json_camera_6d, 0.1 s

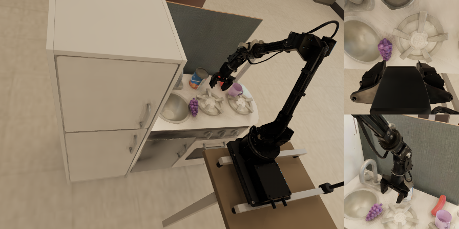R 181 -113 884, -42 64 65, 88 11 47, 52. Camera 700, 32 -54 -78
{"arm": {"position": [0.181, -0.113, 0.884], "rotation": [-0.227, -0.765, 0.603, 0.878, 0.107, 0.466], "gripper": 0.052}}

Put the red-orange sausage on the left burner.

{"arm": {"position": [0.201, -0.130, 0.915], "rotation": [-0.204, -0.774, 0.600, 0.891, 0.107, 0.441], "gripper": 0.052}}
